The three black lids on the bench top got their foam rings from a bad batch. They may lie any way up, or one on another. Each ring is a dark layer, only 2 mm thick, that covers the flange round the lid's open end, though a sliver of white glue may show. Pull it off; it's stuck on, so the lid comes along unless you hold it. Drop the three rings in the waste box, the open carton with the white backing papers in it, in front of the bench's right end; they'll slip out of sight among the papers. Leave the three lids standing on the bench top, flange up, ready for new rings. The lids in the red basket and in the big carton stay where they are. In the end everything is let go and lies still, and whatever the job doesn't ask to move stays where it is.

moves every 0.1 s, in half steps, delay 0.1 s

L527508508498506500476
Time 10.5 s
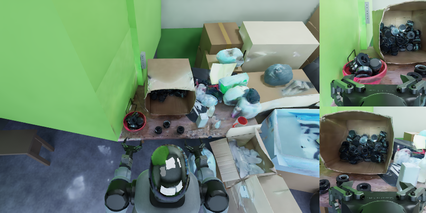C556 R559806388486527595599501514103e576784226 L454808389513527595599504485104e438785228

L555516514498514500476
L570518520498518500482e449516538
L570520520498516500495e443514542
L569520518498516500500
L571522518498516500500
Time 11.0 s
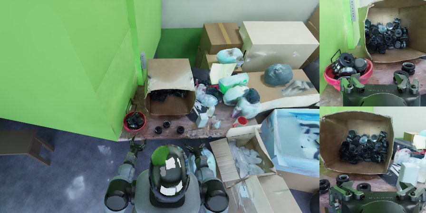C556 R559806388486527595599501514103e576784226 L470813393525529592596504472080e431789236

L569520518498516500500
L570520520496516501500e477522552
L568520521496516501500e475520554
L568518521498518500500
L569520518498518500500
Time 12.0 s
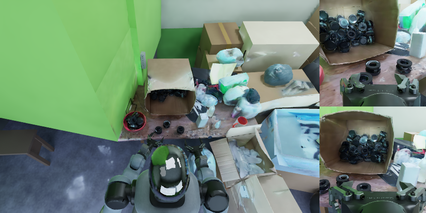C556 R559806388486527595599501514103e576784226 L504822403550533580584502446080e429799260

L568520521498516502500e495512563
L567522519498516502500
L567522519498516500500
L567524519496516501500
L561520520498516500500
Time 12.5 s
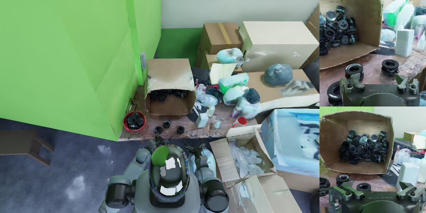C556 R559806388486527595599501514103e576784226 L521827407561535571576502435080e430802274

L553516517498514500500e500502557
L540516512498510502500e495500549
L523508507
L519508505498504500500
L521508505498504500500
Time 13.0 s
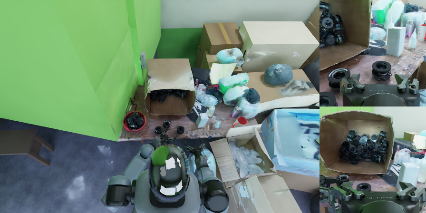C556 R559806388486527595599501514103e576784226 L530830410566536566570501429080e431803284

L523506507500506500500
L519506503e490496528
L515506506500504500500e488494528
L515504504
L515504504498504500500
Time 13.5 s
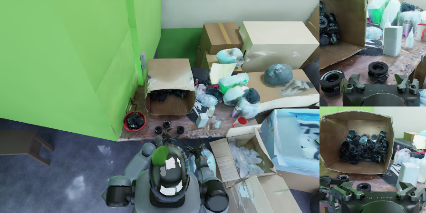C556 R559806388486527595599501514103e576784226 L534831411568536564568501427080e431802289

L517504504
L509502505
L506502499e492496511
Le489496510
hold
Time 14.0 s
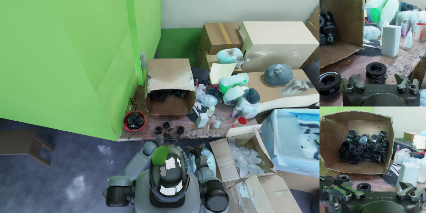C556 R559806388486527595599501514103e576784226 L536832412569537562567500426080e431802291

hold
hold
R495498511505488491463 L516520514
R493496523508474485463 L530540528
R498498529509470480471e599500545 L532548530
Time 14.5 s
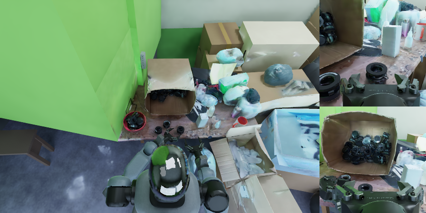C556 R557806390479525594597495523076e582784229 L540834414569536562567500426080e433802294

R498498531511470478490e594496547 L526544529
R494500527511470478500 L526534525e512494541
R496498529509472480500 L525528523e506492542
R496498529509470480500 L512518514500502502464
R496496531511470478500 L503508506500500502464
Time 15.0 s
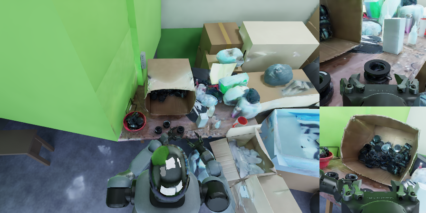C556 R555805397457522588585476547067e601784241 L546842420569536562567501425071e438802302

R500498530511472478500 L500504502500500500474
R496498531509470480500 L502502500500500500485
R496500531509470480500 L502492500500500500485e484492514
R498498531509470480500 L502482498500500500485e478490517
R496500529509470480500 L495460507505504503490
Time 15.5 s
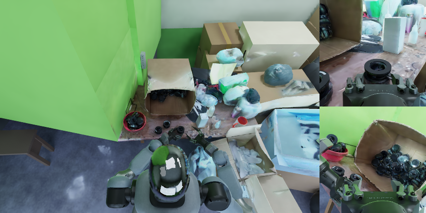C556 R553804403439523576563457564067e614782258 L546841420569537562567501426060e436801305

R498498531511472478500 L493444511507504503490
R496500531511472478500 L490448518519510507490
R496498531509470480500 L490464516528518512490
R498500531509470480500 L484478518531520516490
R498500531509472480500 L485478520531520516490
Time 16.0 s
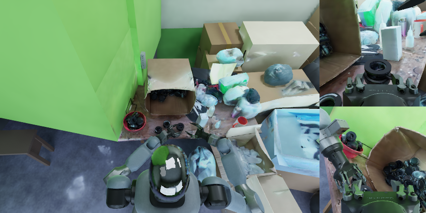C556 R551803410425529559535442573067e621779276 L543831423573532560557520420060e429797311

R494502529509472480500 L485476522531520516490
R492502527511470480500 L481476525531520516490
R486504532510476484500 L481476525531520516490
R481508539506484487500 L479476523531518518490
R469514535501492494500 L483478521527516516490
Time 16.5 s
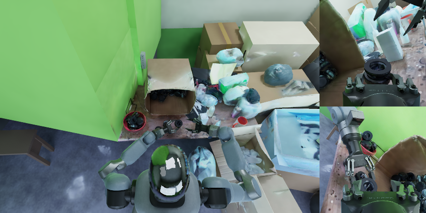C556 R547805416418537544509432573067e621778293 L539824429579527555537549421060e422791319

R466514531 L486480518522516513490
R469518525 L490484516520512509490
R482510515 L492494511511506505490
R486506512 L495496505509506505490
R486508512 L493494505509506505490
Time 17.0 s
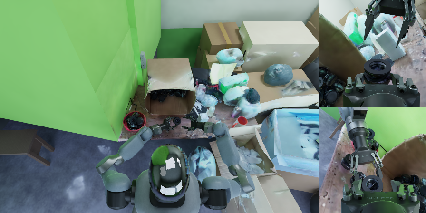C556 R542808421418538543507433573067e617781300 L537821432582526551526562426060e419787324

R481508511 L491490509509506505490
R485508510 L495494507509506505490
R487506510 L495494507509504505490
R487506510 L495496505507504503490
R489506510 L495494505507504503490
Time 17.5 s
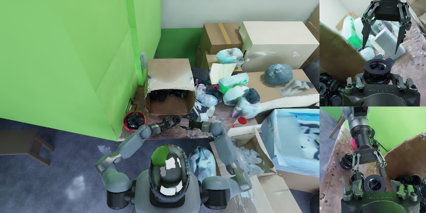C556 R538810423418538543507433573067e615782302 L536819433584525549520568430060e418785326

R489504508 L495494507507504503490
R495502505 L499496504
R497500505
hold
hold
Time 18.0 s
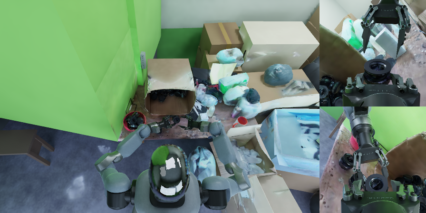C556 R536810424418538543507433573067e613783304 L535819434584525548518570431060e418784327

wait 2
R497504507
R493510511
R492510511
R495506507
R495504507
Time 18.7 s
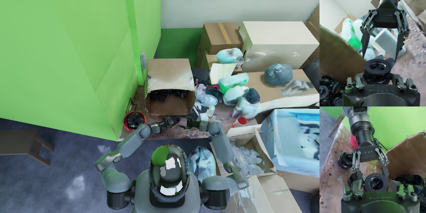C556 R535812426418538543508433574067e612784305 L535819434584525548518571431060e418784327

R495506507
R491508509
R493508509
R497504505
hold
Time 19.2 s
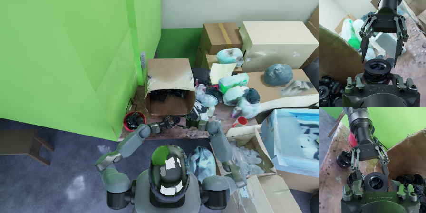C556 R534814428418538543508433574067e610784307 L535819434584525548518571431060e418784327

hold
hold
R500498500502500500495
R500498500502500500495
R500500498500498500492
R500502498500500500492
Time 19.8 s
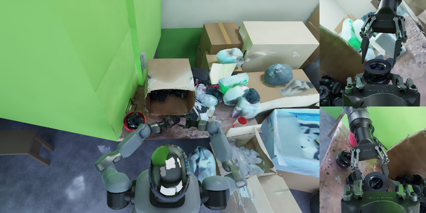C556 R534813428418537543507432573062e610784307 L535819434584525548518571431060e418784327

R502502500500500500492
R500500500500500500492
R500500500500500500492
R500500500500500500492
R500500500500500500495
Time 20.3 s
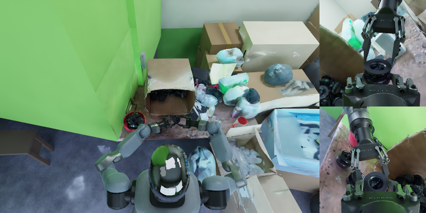C556 R534814428418538543507432573056e610784307 L535819434584525548518571431060e418784327

R500500500500500500506
R502498498
R501494494
R501494496
hold
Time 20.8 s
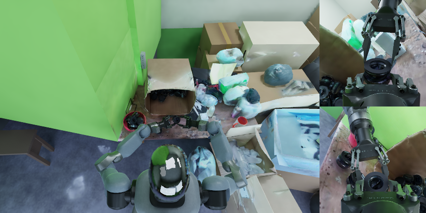C556 R534813427418538543507432573056e611784306 L536819434584525548518571432060e418784327

hold
hold
R511482480
R521462463
R541462460
R552470464
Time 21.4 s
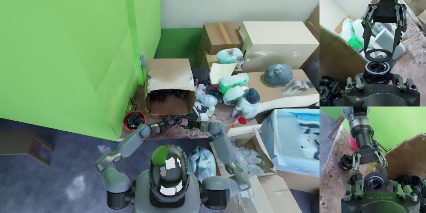C556 R538807422418537543508432573056e615782301 L536819434584525548518571432060e419785327

R562484469500504500500 L512512500487492494490
R565488471500508500500 L526524500474484488490
R562492469498516502500 L538530495469484484490
R565494471498524502500 L534530497470482486490
R564500467498526502500 L531528502470482486490
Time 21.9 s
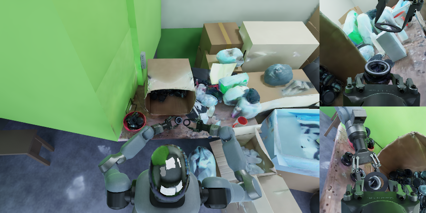C556 R555804415423537552517433572056e624777287 L542824434581528552532554422060e425789325

R562500467499524504500 L534528499471482484490
R562500467497524505500 L531530502471482484490
R564502469496524503500 L530532500470482486490
R564500469498524502500 L531530502470482486490
R564500469498524502500 L532528499469482484490
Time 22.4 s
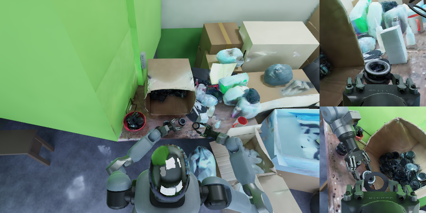C556 R572803408435535568535435567056e627771268 L551830434576531557550527418060e436794322

R564502467496524503500 L530532500469480484490
R564500469497526505500 L528532500470480486490
R564500469499526504500 L524532499476486489490e529504502
R562502469499526504500 L518534499482490490490e516498510
R567502470496526503500 L507536503492494497490
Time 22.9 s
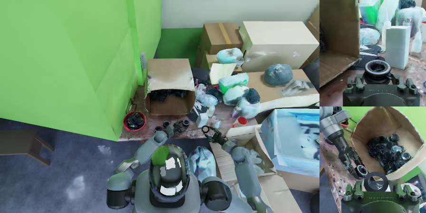C556 R588803401451535580551438559056e625768252 L558838434572536559563502423060e445797321

R567502470496526503500 L504530501
R567500474499526504500 L498518500500500500520
R567504474499526504500 L498508500500500500520e488492514
R569506476499526504500 L500504500500500500516e484490518
R569506476499528504500 L498504502500500502505
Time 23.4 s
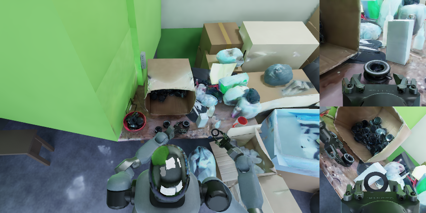C556 R606804395469536588565441547056e618768240 L558842434571537560564501423078e444796322

R570508478497530505500 L484484490
R568508478497530505500 L471464480
R568508482499528504500 L468450474
R570512482499528504500 L474444473e448494487
R572514484499530504500 L468452474e447494485
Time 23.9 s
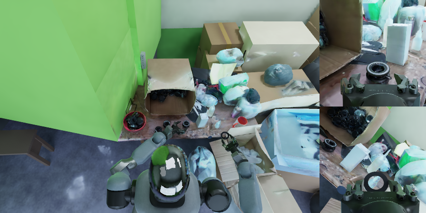C556 R623806390491537593577444530056e611770233 L552834430571537560564501423079e436795319

R574514481497530505500 L460462473502498498500
R572514484497530505500 L452476474500494498500
R573512486498530502500 L446490475500492500500
R571512486499530504500 L444494478500490498500
R573512486499530504500 L444500478500490498500
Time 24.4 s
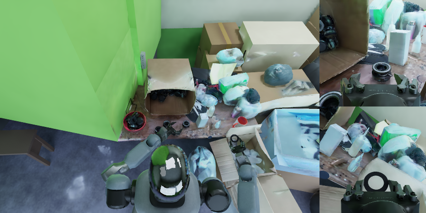C556 R641810386515540591585448509056e606773231 L540829424568537564568501427079e425795312

R573512486499530504500 L442502478500490500500
R571512486499530504500 L441500480500490500500
R573512486499530504500 L441500480500490498500
R573512486499530504500 L441500480500490498500
R555510490498518502500 L440502478500490498500
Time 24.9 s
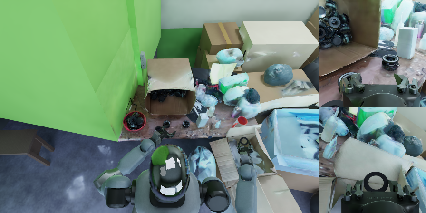C556 R660813382536542583586450488056e602778234 L524830419562537569574501433079e416794302

R538506495 L440500478500490500500
R522504497500500500514 L441502480500490500500
R512502498502500500511 L443500480500490498500
R506502499500500500508 L441504480500490498500
R506502499 L440504478500490500500
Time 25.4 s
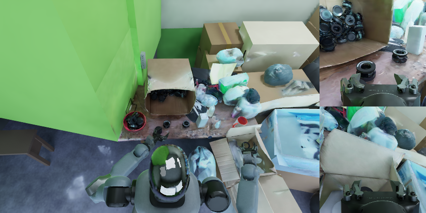C556 R664813382538542582586451486066e602779235 L510831415556536575580501440079e408791292

R498488500 L445502482500492500500e479490454
R490478501 L455500484500494500500e486492460
R486474504 L462502487500494500500
R492486503 L477500491
R494488501 L481500493498496498500
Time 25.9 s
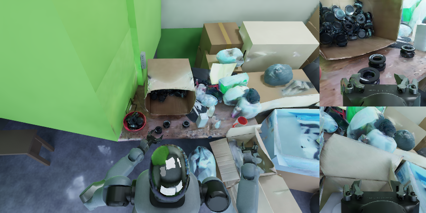C556 R663810382538543582586451486066e602779235 L499831411552537577583501444079e403789284

R494488501 L479500495
R492488501 L479502495500496500500
R494490501 L483502494
R496492501 L485500494
R496492501 L481500497500496500500
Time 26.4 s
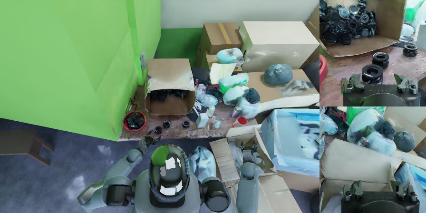C556 R662807382538543582586451486066e603779235 L495831410550537578584501446079e401788282

R494490501 L483500494
R496492501 L489502493
R498496500 L492500499
Re507492495
Re507492495
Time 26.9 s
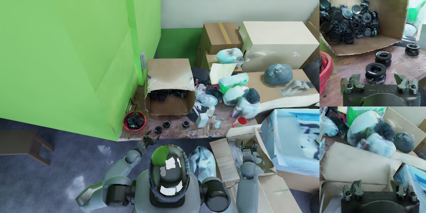C556 R661806382538543582586451486066e603778235 L493831409549537579585501447079e400787281

hold
hold
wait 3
R471498506502488498500 L510522517
R441494512503474495500 L519544534
R427498512501468496500 L522548539
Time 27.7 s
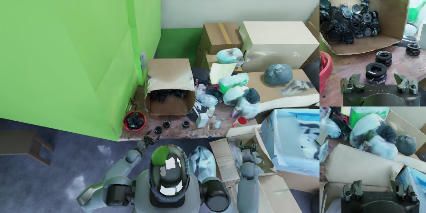C556 R655805384531541586586450493066e604776233 L495835412549536579585500447079e403789282

R429498512501470496500 L517542538
R427496514501470496500 L517530534
R427496514501468496500 L517526532
R429494514501468496500 L511514521500500502466
R431498512501470496500 L505506507500500502466
